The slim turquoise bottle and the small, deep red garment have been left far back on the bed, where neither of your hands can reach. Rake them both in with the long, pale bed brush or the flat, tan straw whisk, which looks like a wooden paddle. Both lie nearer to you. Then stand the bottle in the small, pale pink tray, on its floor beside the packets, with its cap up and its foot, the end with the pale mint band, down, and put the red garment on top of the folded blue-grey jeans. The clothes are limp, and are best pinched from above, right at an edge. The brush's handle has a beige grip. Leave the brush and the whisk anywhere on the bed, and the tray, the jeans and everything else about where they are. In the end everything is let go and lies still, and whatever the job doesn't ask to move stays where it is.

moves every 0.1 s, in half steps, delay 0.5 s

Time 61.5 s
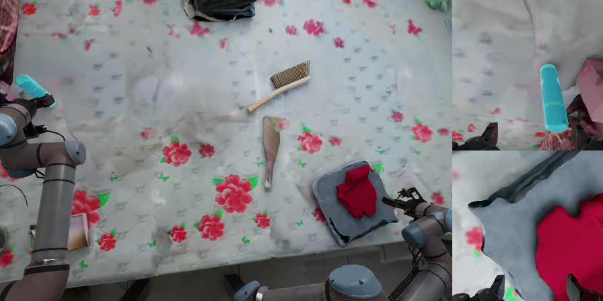C573 R731774268505595530401500516075 L356741356479574564405500469088

L471538513
L484520505
L490510504
L494506502
L496504502
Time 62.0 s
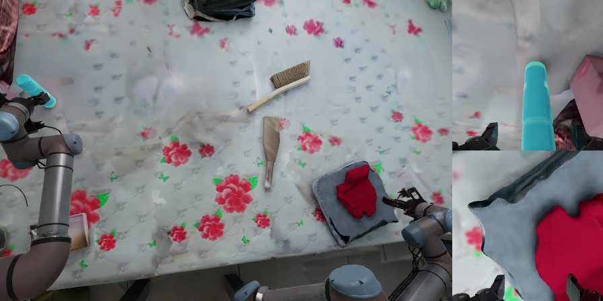C573 R731774268505595530401500516075 L342760366476571566406500465088

hold
hold
hold
hold
hold
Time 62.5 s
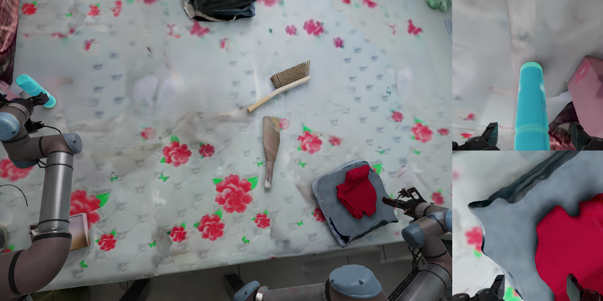C573 R731774268505595530401500516075 L339763367475571566407500464088

L498500508
L493502518
L491506528
L488508533
L486510537
L486510539
L486510539
L486510539
L486510539
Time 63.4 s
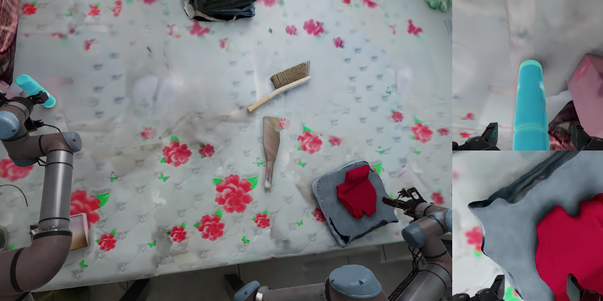C573 R731774268505595530401500516075 L338764369474571566407499464088

L486510539
L486510539
L486510539
L486510537
L488510535
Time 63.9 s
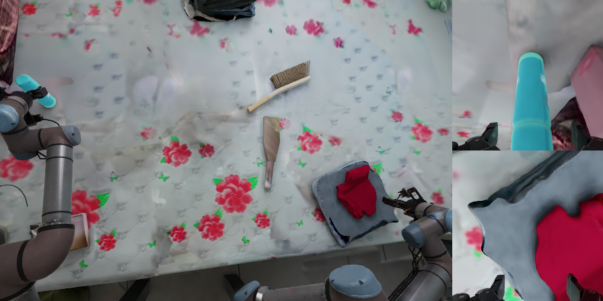C573 R731774268505595530401500516075 L336765375474571566407499464088

L491508526500500500460
L495504516500500500460
L498502508500500500460
hold
L500502502500502498460
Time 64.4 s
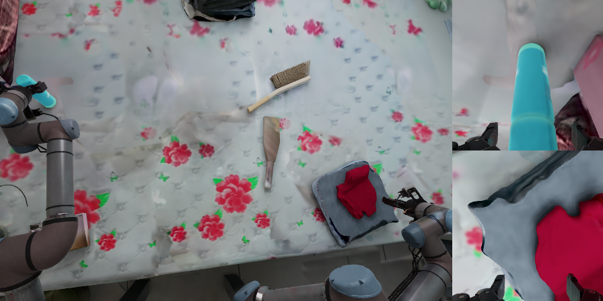C573 R731774268505595530401500516075 L333766381474571566407499464088

L500502500500502498460
L500502500500502498460
L502502500500500500460
L502492500500500500460
L502482500
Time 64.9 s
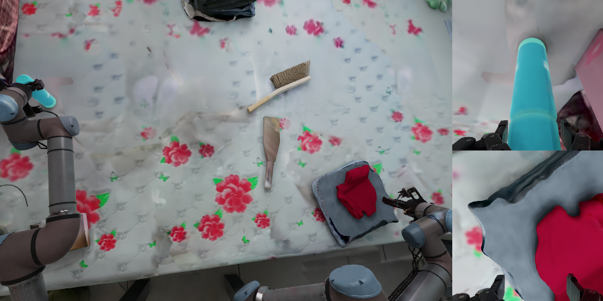C573 R731774268505595530401500516075 L332767383474571566407499464061

L502472500
L502464500
L502456500
L502452500
L502450500
L502446502
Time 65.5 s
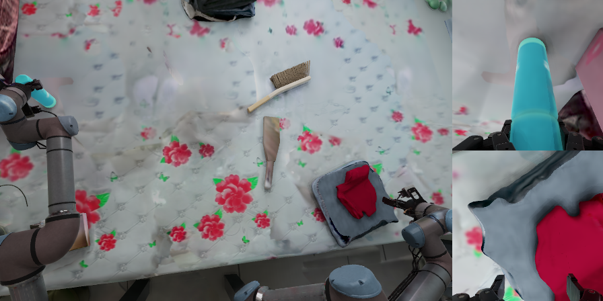C573 R731774268505595530401500516075 L332766383475571566406500465055

L502454502
L502466502
L502480500
L502490500
L502492500
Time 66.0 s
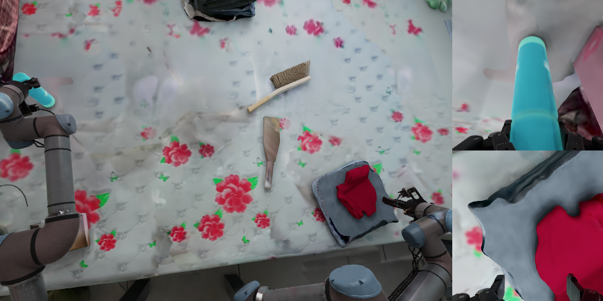C573 R731774268505595530401500516075 L332762383475571566406500465055

L502492500
L502492500
L500490500
L500490500
L500492502
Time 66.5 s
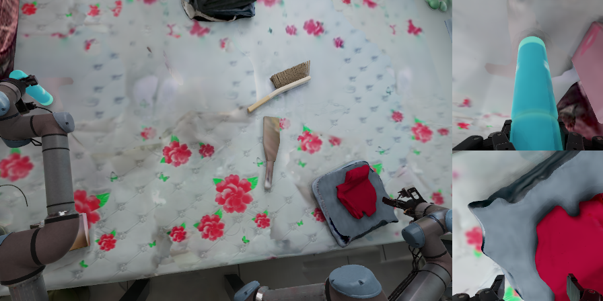C573 R731774268505595530401500516075 L332758383475571566406500465055

L500496500
L500500500
hold
hold
L500500500
L506492498
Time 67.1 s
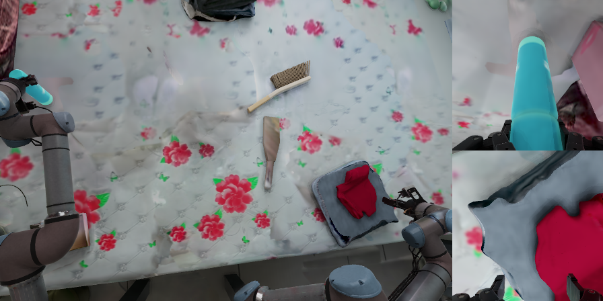C573 R731774268505595530401500516075 L332757383475571566406500465055

L516478493
L529460487
L541442480
L554426471498498500490
L564410459
L577398446
L586388428
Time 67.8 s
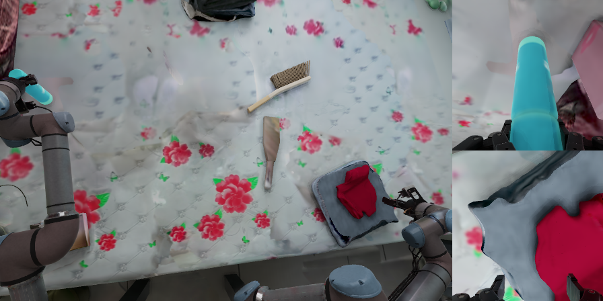C573 R731774268505595530401500516075 L333756383475571566406500465055

L595382411
L602380389498498498490
L607382369
L610386345
L611394325
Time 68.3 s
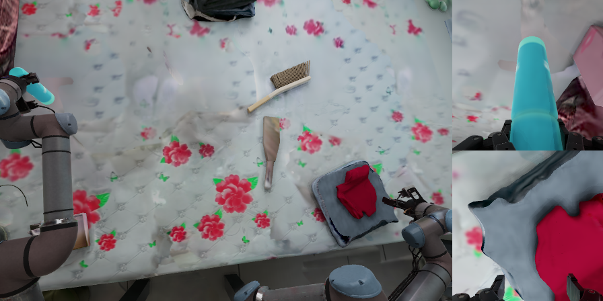C573 R731774268505595530401500516075 L341744378475571566407500464055

L608406303500498500490
L605420283
L598438265500496500490
L573460315
L566476305
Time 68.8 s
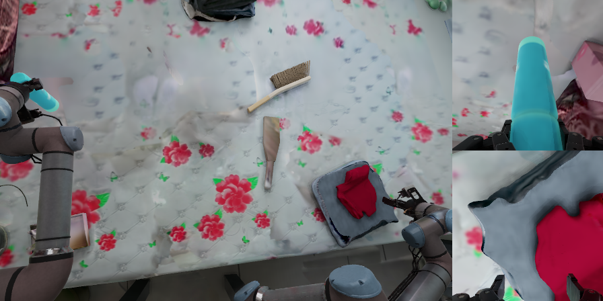C573 R731774268505595530401500516075 L357726361475572565407500463055

L560492295
L559508271
L556524248
L542526304
L536542300500498500490
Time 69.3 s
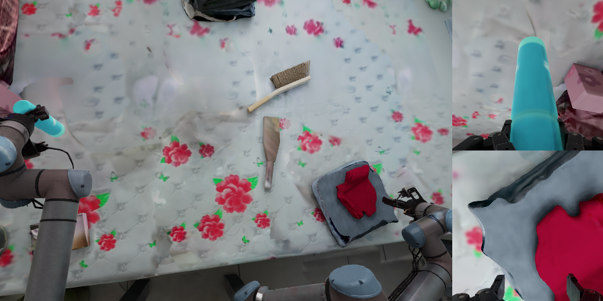C573 R731774268505595530401500516075 L372713330474572565407500462055

L528558297
L525576283
L519592275
L513606278500498502490
L508614290
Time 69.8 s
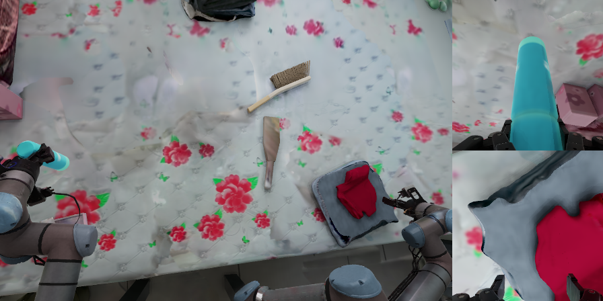C573 R731774268505595530401500516075 L381714298474572565408500462055

L501618308
L499618328
L495614350
L494604372502498500490
L493592396
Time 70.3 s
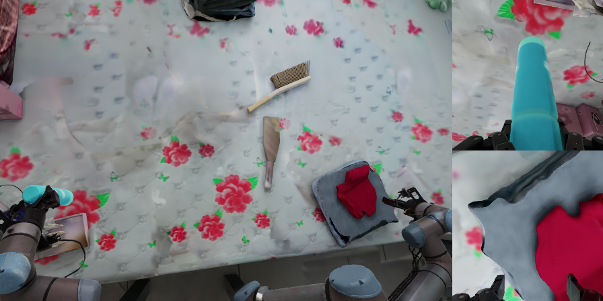C573 R731774268505595530401500516075 L384724266473571564408500461055

L494576418
L495556442
L496538464
L497522480
L498512490
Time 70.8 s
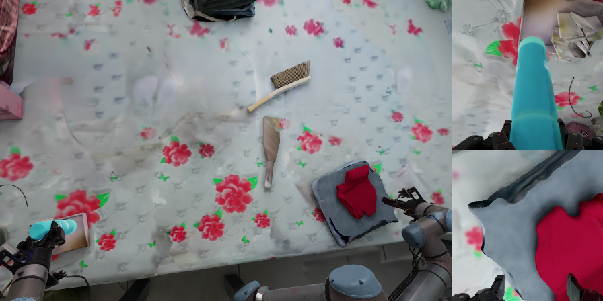C573 R731774268505595530401500516075 L384741240472571565408500460055

L500506496
L500504498
hold
hold
hold
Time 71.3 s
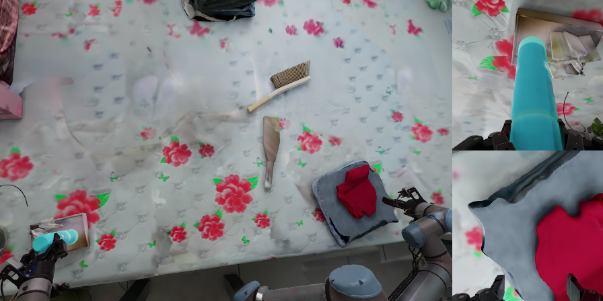C573 R731774268505595530401500516075 L384749232472571565408501460055

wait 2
L500512500
L500524500
L500532500
L500538498
L500542498
L500542498
L500544498
L500544498
L500542498
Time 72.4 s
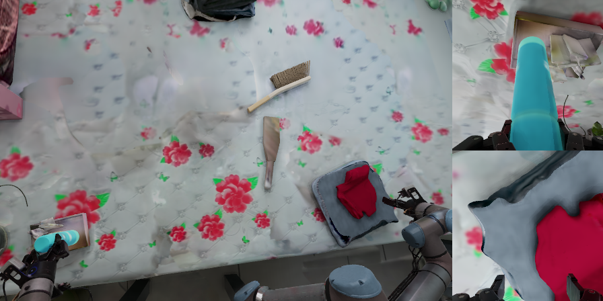C573 R731774268505595530401500516075 L384752231472571565408500460055

L500540498
L500534500
L500528500
L500524500
L500520500
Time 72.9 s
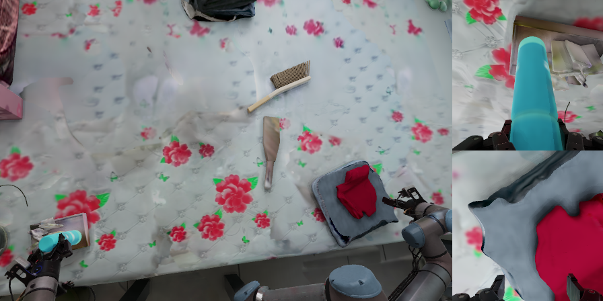C573 R731774268505595530401500516075 L384758231472571565408500460055

L500514500
L500508500
L500502500500500500533
L500500500500500500533
L500498502500500500533
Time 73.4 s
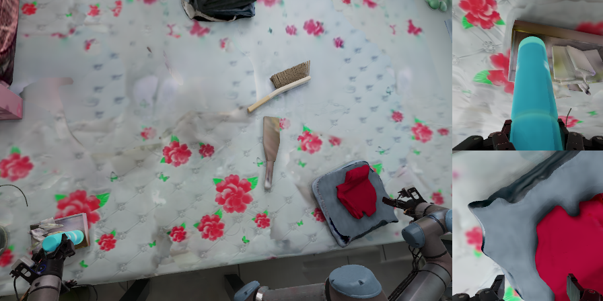C573 R731774268505595530401500516075 L384763231472571565408500460055

L500498502500500500533
L500498502500500500533
L500498502500500500518
L504494492
L507492484
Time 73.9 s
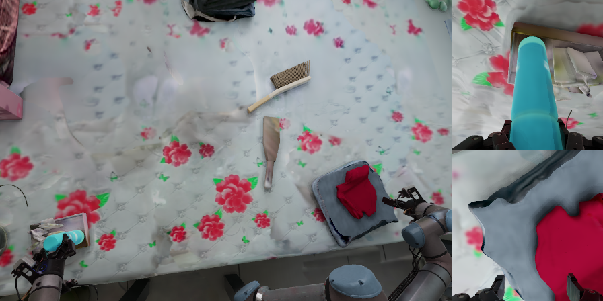C573 R731774268505595530401500516075 L383765231472571565408500460055

L511486477
L513484471
L514486467
L514484465
L514484465
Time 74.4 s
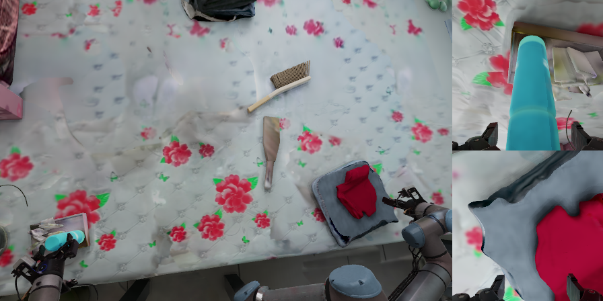C573 R731774268505595530401500516075 L384764231472571565408500460087

L514484467
L511488475
L509486474
L509484474
L509478474
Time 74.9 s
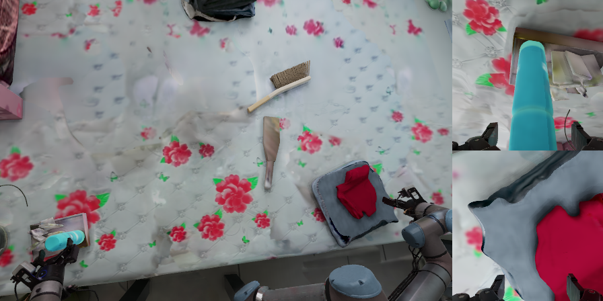C573 R731774268505595530401500516075 L386762227472571565408500460087

L511474477
L511470479
L509468478
L509466480
L507466480
